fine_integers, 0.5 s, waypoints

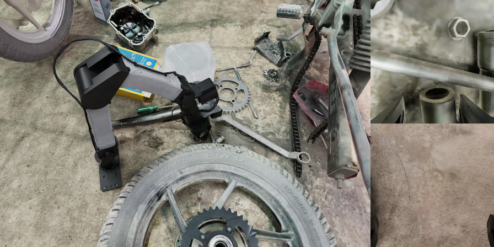R 273 -449 309, 49 -2 -87, -3 -100 1, 98. L 340 426 20, 26 -17 -95, 29 -92 25, 50. Camera 184 6 779, 12 53 -84, 97 -24 -1
27318,-44938,30856,30235,-351,8006,9814,33998,42562,2043,28663,4770,3424,4994

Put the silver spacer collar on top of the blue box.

27325,-44935,30876,30233,-358,8022,9820,34089,42304,2059,28644,4622,3453,0
